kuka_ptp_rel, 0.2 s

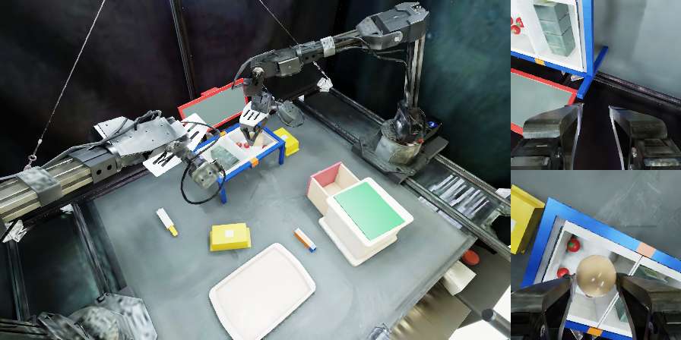R joints -35 20 -2 5 71 -156, 244 -87 122, -5 6 -100, -50 86 8, 42. L joints 23 -7 25 35 46 83, 243 135 213, 56 -26 -78, -8 93 -37, 27. Camera -246 265 681, 53 -38 -76, -59 -81 0

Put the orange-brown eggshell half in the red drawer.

R: PTP_REL {A1 1.43, A2 -3.51, A3 2.30, A4 -0.20, A5 1.15, A6 4.38}
R: GRIP(35.5)
L: GRIP(25.8)
